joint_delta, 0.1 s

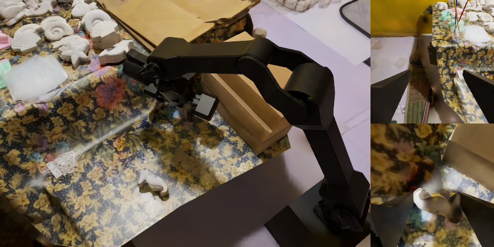R joints 25 129 100 -61 24 86, 417 -190 20, 17 -37 -91, -87 -49 3, 66. L joints 1 71 73 -44 0 0, 355 315 262, 74 1 -67, 1 -100 -1, 86. Camera 57 42 617, 44 -28 -85, -54 -84 0

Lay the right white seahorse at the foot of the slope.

R500500500500499500460
